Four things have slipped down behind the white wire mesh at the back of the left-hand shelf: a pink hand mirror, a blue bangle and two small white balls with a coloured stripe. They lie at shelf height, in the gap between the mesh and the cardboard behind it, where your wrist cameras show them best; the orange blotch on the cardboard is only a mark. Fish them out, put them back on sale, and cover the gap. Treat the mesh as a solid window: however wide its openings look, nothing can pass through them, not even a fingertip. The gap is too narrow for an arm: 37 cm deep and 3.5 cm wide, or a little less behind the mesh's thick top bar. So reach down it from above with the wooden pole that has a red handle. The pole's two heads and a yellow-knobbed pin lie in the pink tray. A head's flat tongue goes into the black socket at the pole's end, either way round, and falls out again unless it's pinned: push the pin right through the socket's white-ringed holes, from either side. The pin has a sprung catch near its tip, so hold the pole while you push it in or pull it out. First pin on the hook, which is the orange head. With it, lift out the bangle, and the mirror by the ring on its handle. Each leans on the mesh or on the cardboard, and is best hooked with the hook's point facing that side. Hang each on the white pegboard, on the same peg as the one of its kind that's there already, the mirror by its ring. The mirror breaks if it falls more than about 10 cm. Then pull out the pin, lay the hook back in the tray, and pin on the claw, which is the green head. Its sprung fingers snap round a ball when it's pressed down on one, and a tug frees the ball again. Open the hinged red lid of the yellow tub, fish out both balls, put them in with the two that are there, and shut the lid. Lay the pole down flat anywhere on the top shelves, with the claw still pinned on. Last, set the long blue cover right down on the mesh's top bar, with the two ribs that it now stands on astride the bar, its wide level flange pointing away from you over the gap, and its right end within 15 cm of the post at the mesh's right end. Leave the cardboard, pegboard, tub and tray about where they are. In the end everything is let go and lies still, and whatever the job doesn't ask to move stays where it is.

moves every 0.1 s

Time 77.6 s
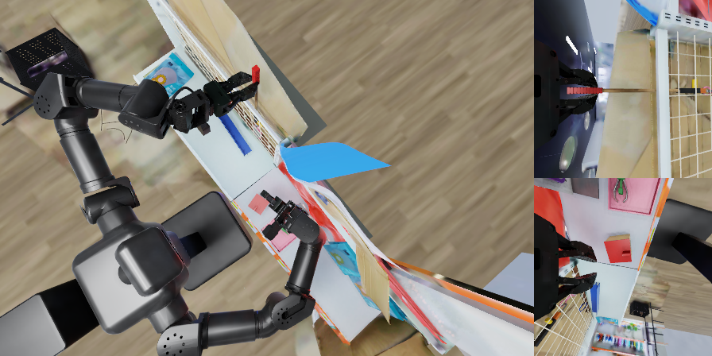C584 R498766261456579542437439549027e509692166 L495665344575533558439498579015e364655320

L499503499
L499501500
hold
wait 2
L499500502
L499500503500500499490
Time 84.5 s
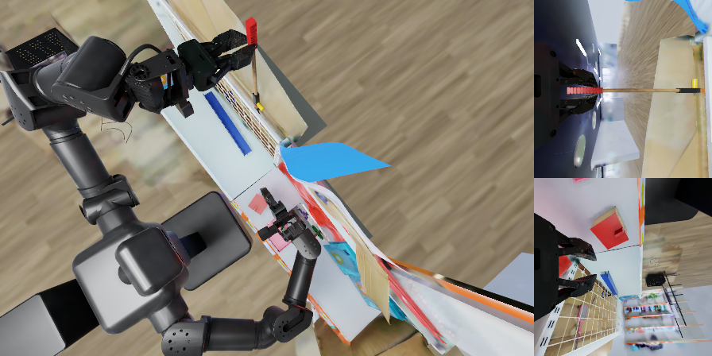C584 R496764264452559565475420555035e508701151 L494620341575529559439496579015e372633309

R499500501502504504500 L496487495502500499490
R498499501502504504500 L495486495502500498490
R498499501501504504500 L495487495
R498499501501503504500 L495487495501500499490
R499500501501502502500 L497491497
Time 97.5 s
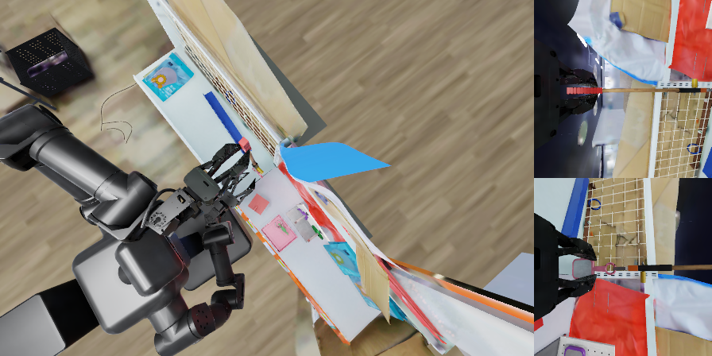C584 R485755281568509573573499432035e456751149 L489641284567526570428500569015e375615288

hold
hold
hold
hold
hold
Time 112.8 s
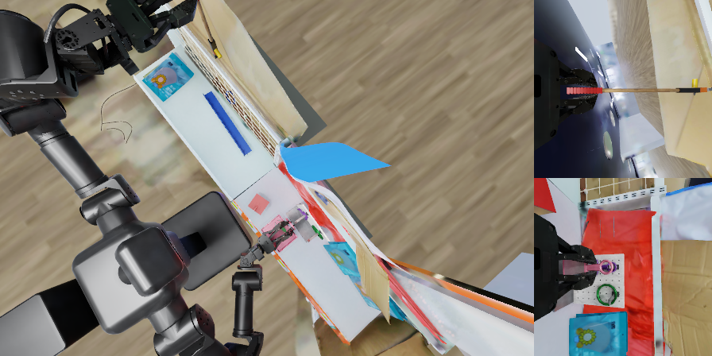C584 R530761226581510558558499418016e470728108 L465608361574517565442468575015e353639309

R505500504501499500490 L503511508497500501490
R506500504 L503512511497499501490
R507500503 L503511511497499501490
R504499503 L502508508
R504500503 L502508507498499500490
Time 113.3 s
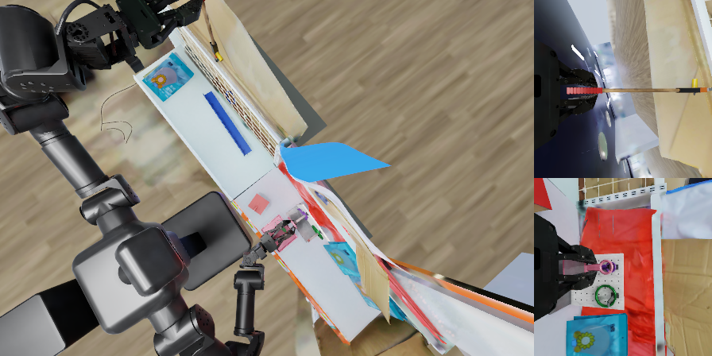C584 R532762227581509558559499419016e470728109 L466613365573521565442471576015e355639310

R504500504 L502510508497499500490
R505500504 L501512510497499501490
R505500504 L501512510497500501490
R505500503 L502512511497500501490
R504499502 L501508508
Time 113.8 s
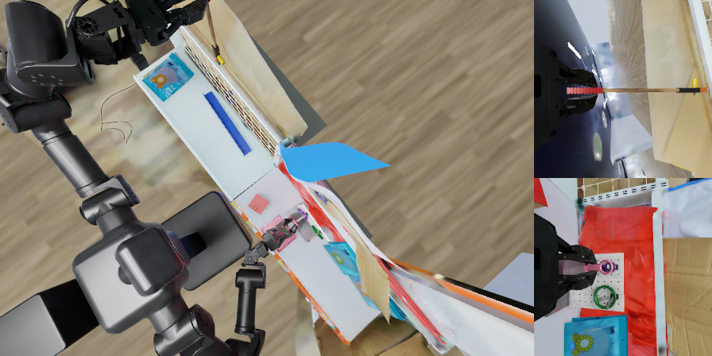C584 R534762229581509558559499419016e471729111 L467618370573525564441473577015e356640311

R504499503 L500508506498499500490
R504500503 L500510507497500500490
R504500504 L500514509497500500490
R505500504 L499513510497499500490
R505499504 L500513509
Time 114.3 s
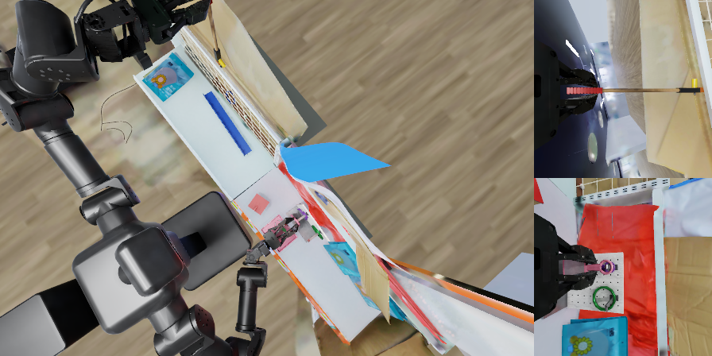C584 R536762230581510558559499419016e471730112 L468623373572527564441477577015e356642312

R504499503 L500510507498499500490
R503500502 L498512506
R503501502 L497512506498500499490
R503500502 L496514507
R503500503 L496514506498500499490
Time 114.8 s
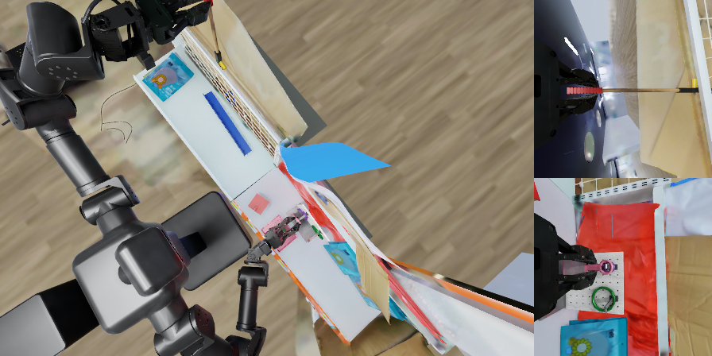C584 R537763231581509558559499419016e471730113 L466628377572528563440479577015e354646314

R503500503 L496514505497500499490
R503500502 L496514505
R503500502 L496514505498500499490
R503500502 L496512504
R502501502 L497511505498500499490
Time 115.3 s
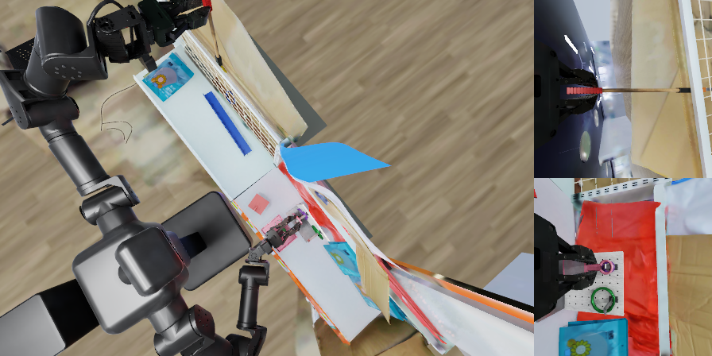C584 R538763232581509558559499419016e472731114 L464635380572529562440483578015e352651315

R502501501 L497512505
R501501501 L497514506498500499490
R501501501 L497514506
R501501502 L497514506498501500490
R501501502 L497514506497501499490
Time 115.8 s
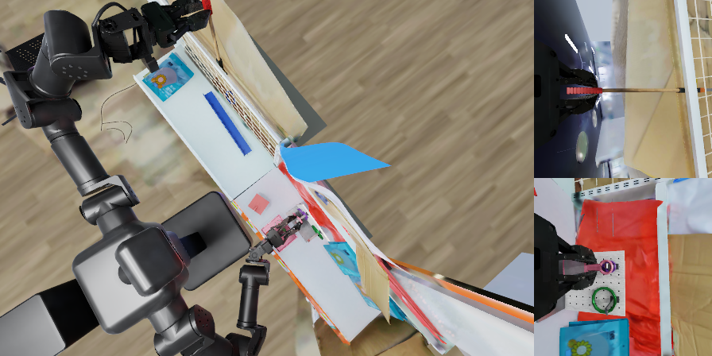C584 R539764232581510558559499419016e471732114 L463641383573530561440486579015e350655317

R500501502 L497514506
R500501501 L498513506498499500490
L498513504498500500490
Re496503501 L496512505498500499490
Re496503501 L495514505
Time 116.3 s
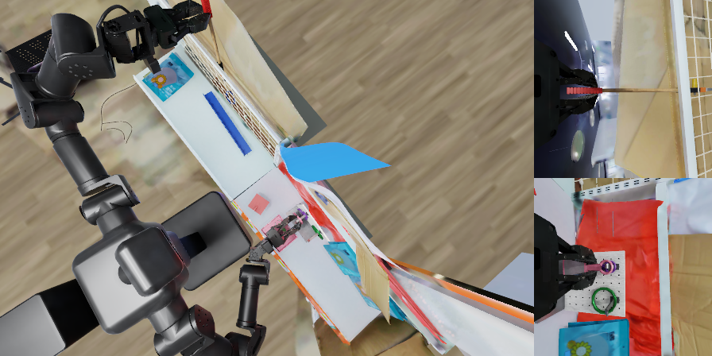C584 R539764232581509558559499419016e471732115 L461647386573531561439490579015e349659318

L496514504498500499490
L497514504
L496514505498500499490
L496514504498501498490
L497512504
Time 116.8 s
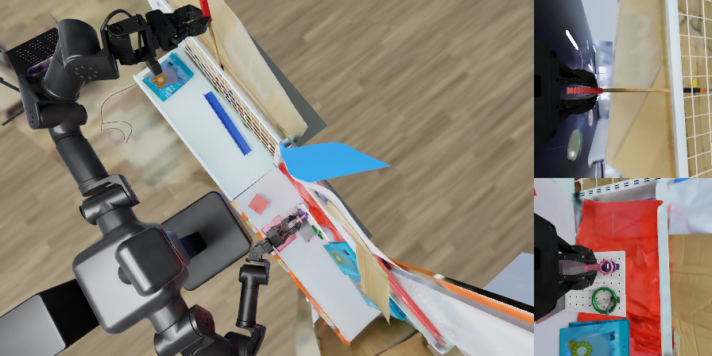C584 R539764232581509558559499419016e470733115 L459654389574531560439493579015e346665318

L497513503498500499490
L498514502
L497515503
L497515503499500499490
L497515503
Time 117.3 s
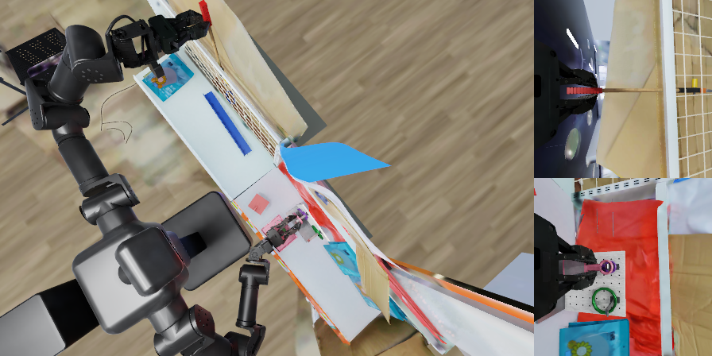C584 R539764232581509558559499419016e470733115 L458659391574531559439495579015e345670318

L497515503498501499490
L497515502
L497513502
L499514501499500500490
L500514500
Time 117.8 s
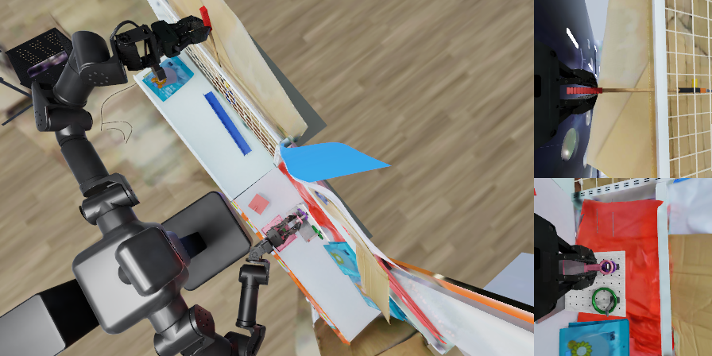C584 R539764232581509558559499419016e470733115 L456666392575532558439497579015e343675318

L499515500
L499516500
L500515499
L500515499499500499490
L500513499
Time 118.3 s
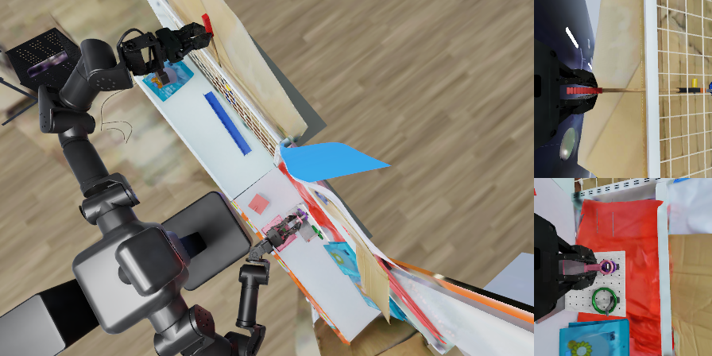C584 R539764232581509558559499419016e470733115 L456674393575532558439498579015e341680317

L499509499
L500508499
L500508499
L500510499
L500508499
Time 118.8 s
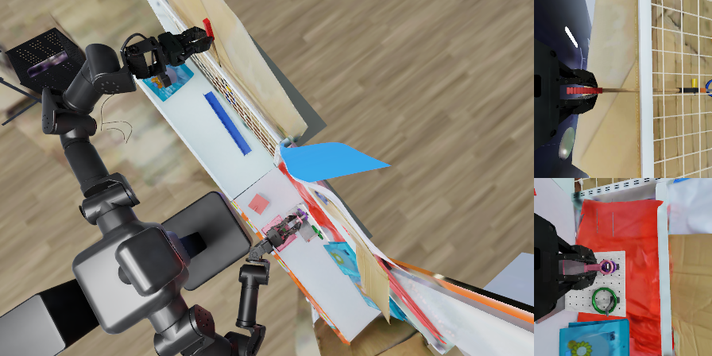C584 R539764232581509558559499419016e470733115 L456678393575532559439498579015e340683317

L500508499
L500507498
L500506498
L501504499
L500504499
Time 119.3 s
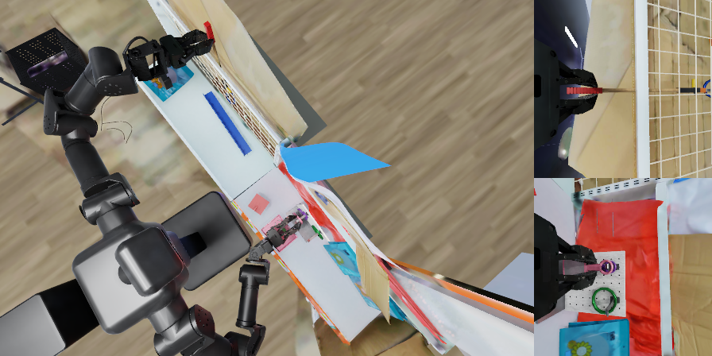C584 R539764232581509558559499419016e470733115 L455681393575532559439498579015e340685317

L500505499
L500506499
L501506499
L501506498
L500506498
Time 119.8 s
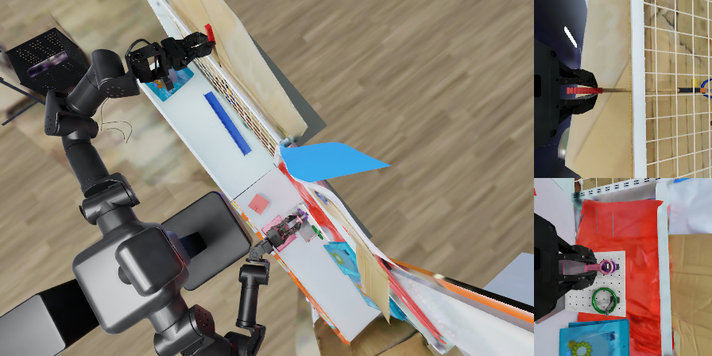C584 R539764232581509558559499419016e470733115 L455683393575532559439498579015e339686316

L500505499
L500505499
L500505499
L501504499
L501501499
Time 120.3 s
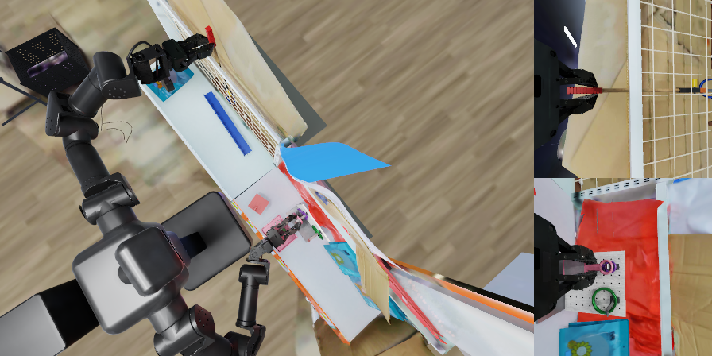C584 R539764232581509558559499419016e470733115 L455685393575532559439498579015e339688316

hold
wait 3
R500500500500500500521 L502500498
R500500500500500500521 L504499498
R500500500500500500518 L504499499500500499490
R500500500500500500508 L502500499
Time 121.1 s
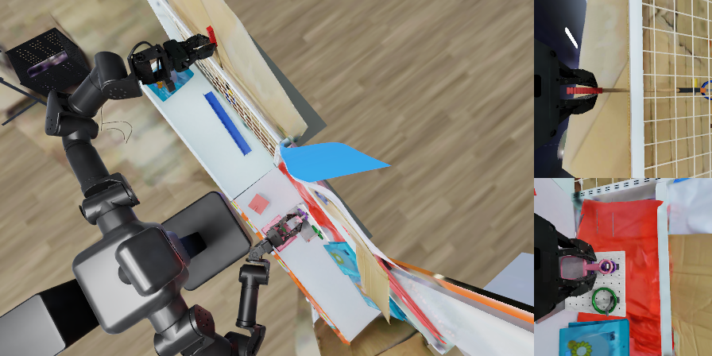C584 R539764232581509558559499419034e470732114 L457685392575531558439499579015e339687316

R495500497
R490500493 L500501499500500499490
R488502490
R487503490 L499501500
R487503490 L499501500501500499490
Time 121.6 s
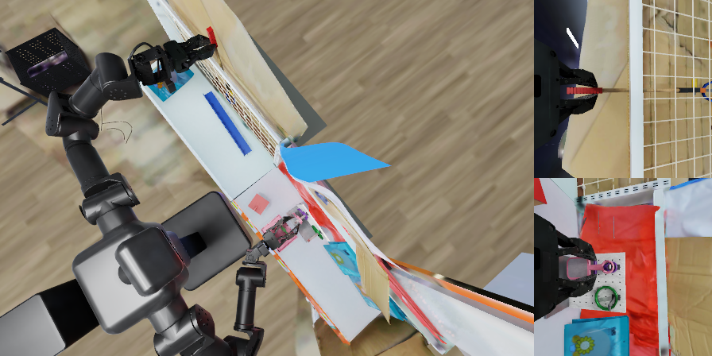C584 R534764229581509558559500419035e469731112 L457685392575530558439499579015e339688316

R492502494
R492503493 L499500500
R489501491
R487503490 L499499500501500499490
R487503490 L499499499
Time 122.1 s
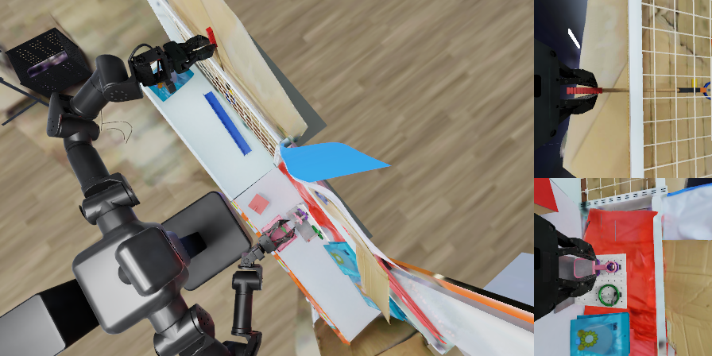C584 R529764225581509558559500419035e468729109 L456685391576529558439499579015e338689315

R487502490 L499499499
R491502494
R496502497e495501497 L499495500500500499490
R499502499e495502499 L499491500
R500502499 L499488500
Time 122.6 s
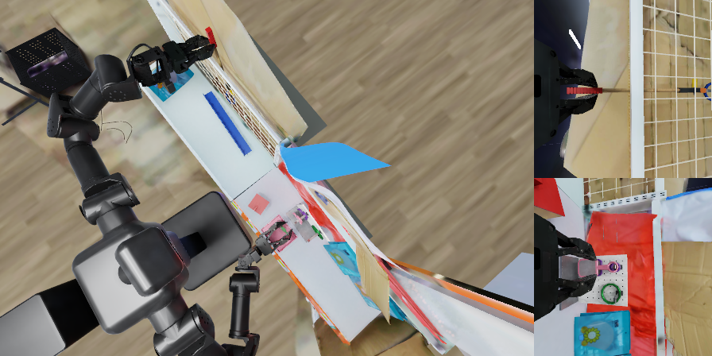C584 R527764224581509558559499419035e466729107 L456684391576529558440500580015e338689315

L499486501
L499490501
L499491502
L499490501
L499488501
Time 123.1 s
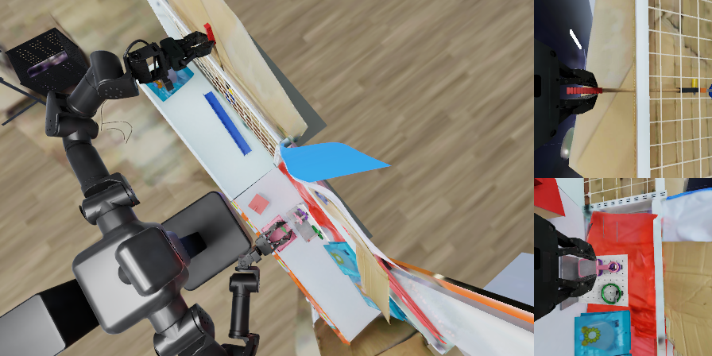C584 R527764224581509558559499419035e466729107 L456680391576529558440500580015e339687316

L500492501
L500493502
L500492502
L500491502
L500491501500499500490
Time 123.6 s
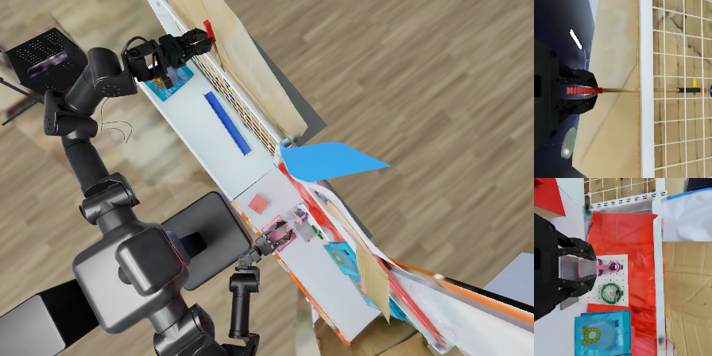C584 R527764223581509558559499419035e466729107 L456677391576529558439500580015e340685316

L499491501
L499491501
L499494502
L500494501500500500490
L500493501
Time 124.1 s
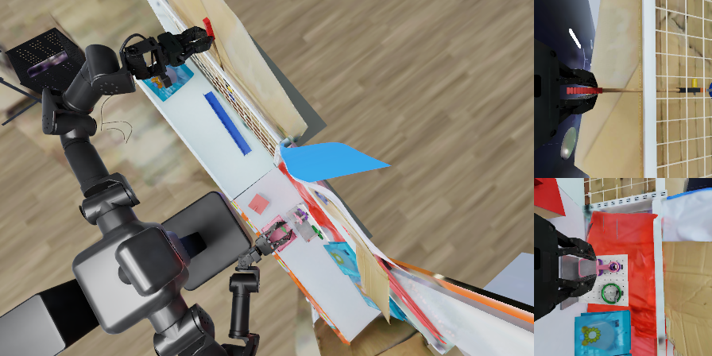C584 R527764223581509558559499419035e466729107 L457675391576530558439499579015e340683317

L500491501
L500492501500500500490
L500492501
L500491501500500500490
L500492501
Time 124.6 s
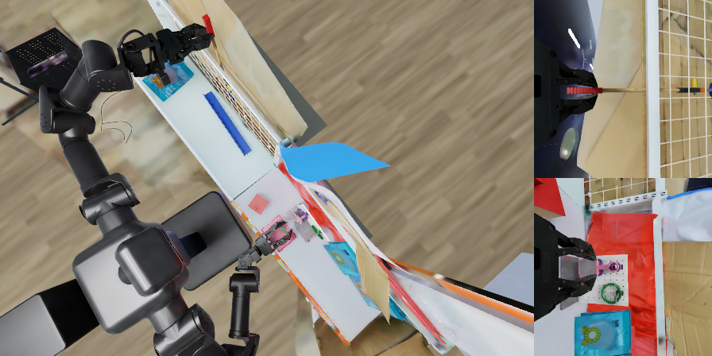C584 R527764223581509558559499419035e466729107 L457673392576530558439499580015e341680317

L500493501
L500496500
L500497500
L499497500
L499497500
L499497500
L500497501
L500497501
L500498500
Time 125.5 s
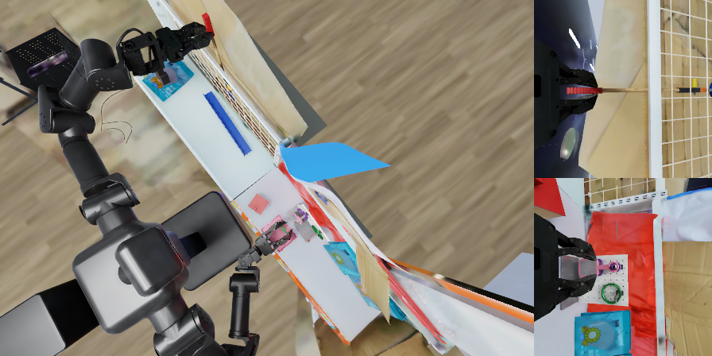C584 R527764223581509558559499419035e466729107 L457672392576530558439499580015e342679318

hold
hold
L499498501
L499498501
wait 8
R496499505500500500540 L501494499500500501490
R493497510500499500540 L502489498
R491496514500499500540 L503484498
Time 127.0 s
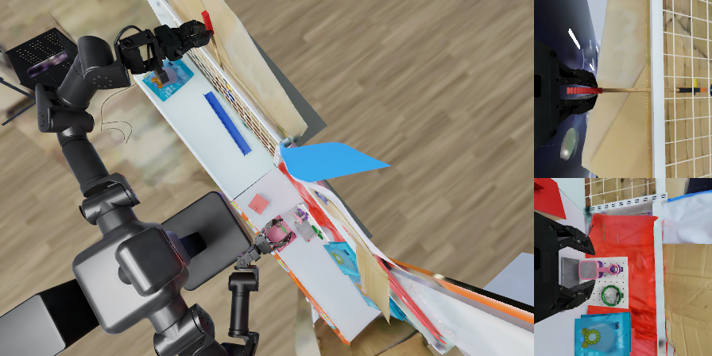C584 R525764226580510559559499419068e465730108 L457669391576531558440499580015e342677318

R492495514500499500532 L502485498501499501490
R491495514501499500520 L502485498
R491495513501499500511 L502485497
R491497513 L501486498501500501490
R492495513500499499500 L502486497
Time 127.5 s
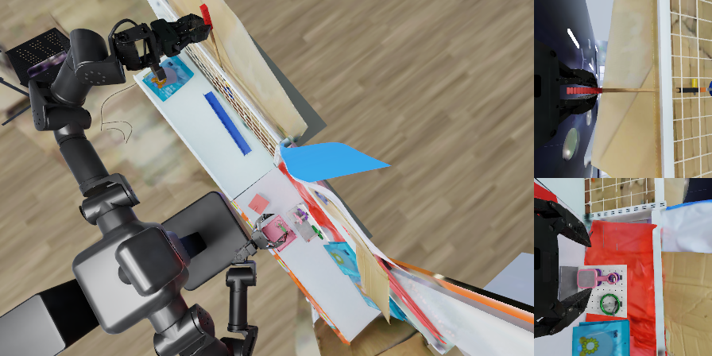C584 R521763232579510560560499420095e465733111 L458662390575531559439497579015e344672318

R491495514501498499500 L504485496502500501490
R491495514 L504485496
R491497514 L504486495
R491496513500499500500 L503486496502500501490
R491495513 L503486496
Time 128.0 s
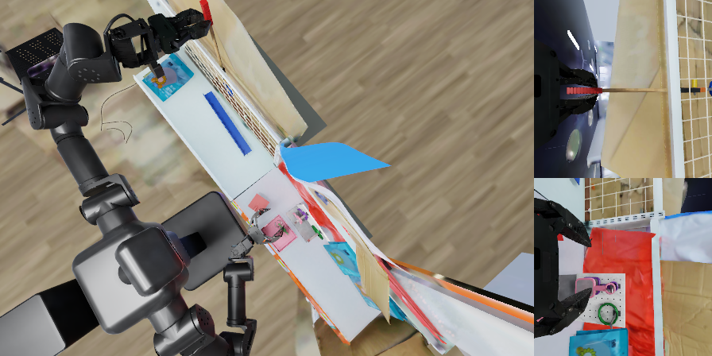C584 R517762238578510562562499422095e464736114 L460655388574531559439494579015e346666318

R492495513501499500500e492508507 L504485496
R491495514e492509507 L504486495502500501490
R492496512500499500500 L504486495
R491496513 L504486494502500501490
R492495513501498500500 L504486494502500502490
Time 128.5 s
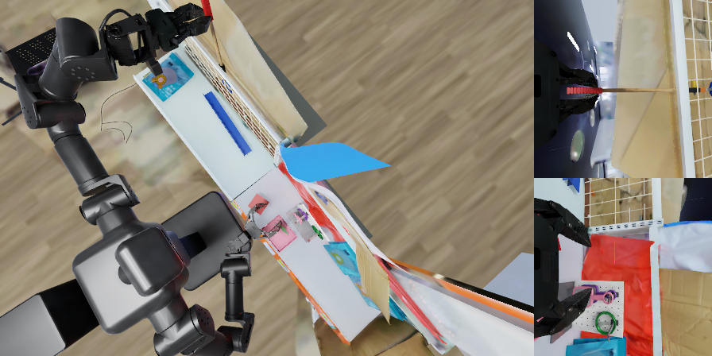C584 R514761243577510563563498423095e462739118 L461649386574530560440492579015e348662318

R491495514 L504487494
R492495513 L504486495502499501490
R491495513 L504486495
R494496509 L504491496
R494496510500499500500 L503491497502500501490
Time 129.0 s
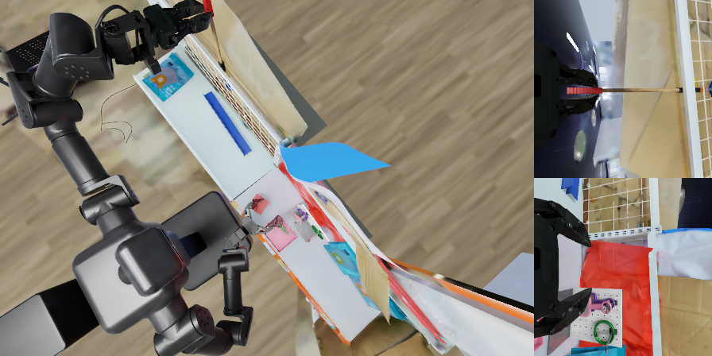C584 R510759249576509564565499424095e461742122 L463642383573530561439489579015e350656317

R493496511 L503490496
R491494513501498500500e492507509 L504486494502500501490
R491495514e491507509 L504486494502500501490
R492496512 L505486494502500502490
R492496513500499500500 L505487494
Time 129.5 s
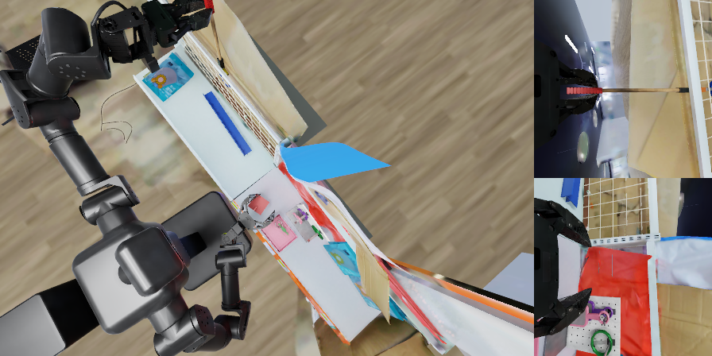C584 R507758254575510566566499425095e459745126 L465637380573530562440485578015e352651316

R491496513 L504486494502500501490
R491495513 L503487495
R491496513500499500500 L504487495502500501490
R492495514501498500500 L504487494502500501490
R492495514 L504487494502500501490
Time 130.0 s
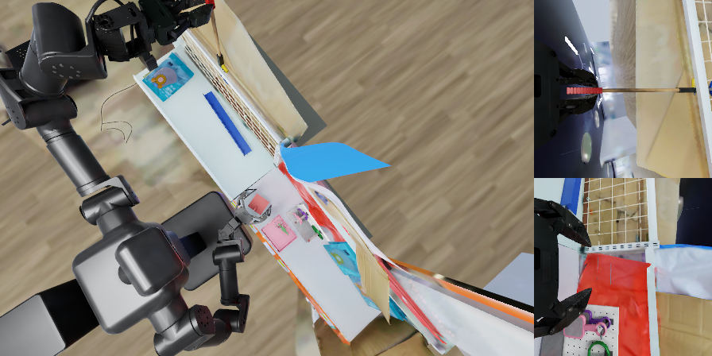C584 R502756261573510568568499427095e458747131 L467630377572529562440481578015e355645314

R491496513 L504486494502500501490
R491496513500499499500 L504486494502500501490
R492496513 L504487493502500501490
R492496513500499500500e492505510 L503488492502500501490
R491495513e491505510 L501488492503500500490
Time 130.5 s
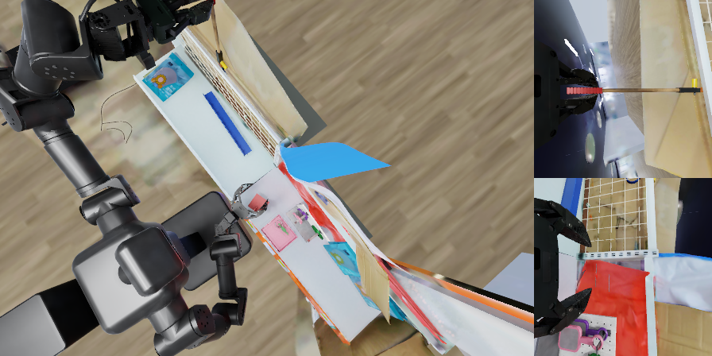C584 R498755267572510569569499428095e457749137 L469623374572528563441478577015e357641312

R492496512501499500500 L499488491503500500490
R492496512 L499488490503500500490
R492496513500498500500 L500487490503501500490
R491495513 L500488490503501500490
R491495513 L500488491
